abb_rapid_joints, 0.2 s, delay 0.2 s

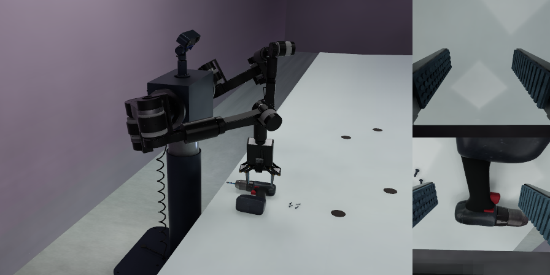R joints 8 38 -92 111 85 124, 444 -206 100, -4 32 -95, -99 -12 0, 83. L joints -29 61 -85 65 -106 -69, 393 184 202, 0 0 -100, -17 99 0, 67. Torso joints 81. Base. Camera 760 -1741 853, -31 89 -34, 94 33 0
T_ROB_R: MoveAbsJ [7.9,38.2,-92.2,110.9,85.5,124.1], vmax, fine, tool0;
T_ROB_R: g_MoveTo 82.6;
T_ROB_L: MoveAbsJ [-29.3,60.5,-85.4,65.0,-105.7,-69.1], vmax, fine, tool0;
T_ROB_L: g_MoveTo 67.1;
Set_torso [81.0];
Set_base [0.0,0.0,0.0];

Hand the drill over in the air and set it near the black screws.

T_ROB_R: MoveAbsJ [12.2,37.7,-90.7,113.5,89.0,123.5], vmax, fine, tool0;
T_ROB_R: g_MoveTo 84.4;
T_ROB_L: g_MoveTo 68.3;
